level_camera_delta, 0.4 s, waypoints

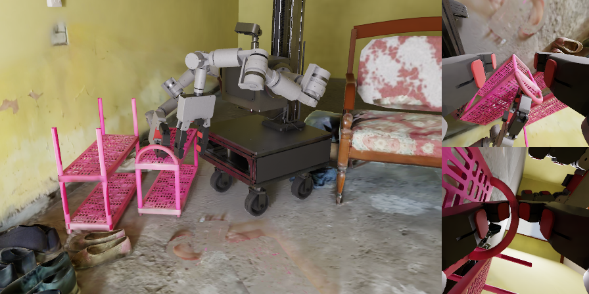R -274 664 1796, 32 13 -94, 26 -97 -5, 3. L -147 655 1718, -17 98 7, -78 -9 -62, 106. Camera 1042, 0 34 94, 100 0 0

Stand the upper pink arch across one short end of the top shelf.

R500501500500500500540 L500500500
